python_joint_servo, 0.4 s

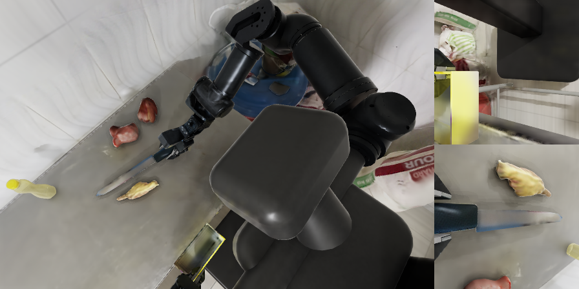R joints 88 -152 -44 -102 -71 4 -13, 439 -2 43, 36 60 -72, 93 -25 26, 42. L joints 74 20 22 -149 148 1 74, 69 219 60, 1 -50 -87, 100 1 1, 3. Camera 94 105 833, 25 -30 -92, -76 -65 0
right.servo_j([1.529, -2.651, -0.760, -1.787, -1.239, 0.064, -0.230])
right.gripper.move(0.042)
left.servo_j([1.290, 0.353, 0.385, -2.598, 2.581, 0.020, 1.285])
left.gripper.move(0.003)

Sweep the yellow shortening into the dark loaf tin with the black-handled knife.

right.servo_j([1.555, -2.680, -0.732, -1.756, -1.147, 0.020, -0.147])
right.gripper.move(0.000)
left.servo_j([1.274, 0.410, 0.291, -2.437, 2.531, 0.074, 1.148])
left.gripper.move(0.000)
